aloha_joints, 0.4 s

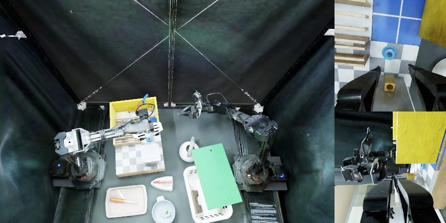R joints -59 20 23 106 74 -47, 279 -55 219, -17 99 1, 2 2 -100, 0. L joints 21 7 4 11 76 -91, 164 112 171, 18 2 -98, 31 -95 4, 43. Camera -218 11 1244, 44 0 -90, 2 -100 0
[0.358, 0.121, 0.078, 0.184, 1.330, -1.594, 0.71, -1.037, 0.352, 0.394, 1.857, 1.300, -0.814, 0.00]

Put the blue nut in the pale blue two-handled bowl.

[0.368, 0.145, 0.097, 0.180, 1.328, -1.598, 0.72, -1.037, 0.352, 0.394, 1.857, 1.300, -0.814, 0.00]
